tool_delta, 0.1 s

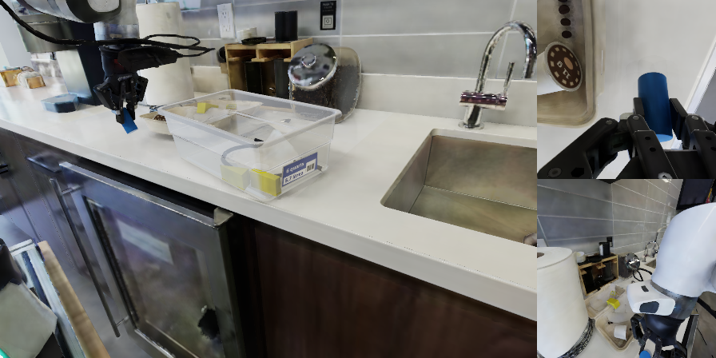R -364 201 772, -22 97 11, -47 0 -88, 29. Camera 273, -3 46 89, 100 6 0

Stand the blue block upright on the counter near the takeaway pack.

R475500510501469500471
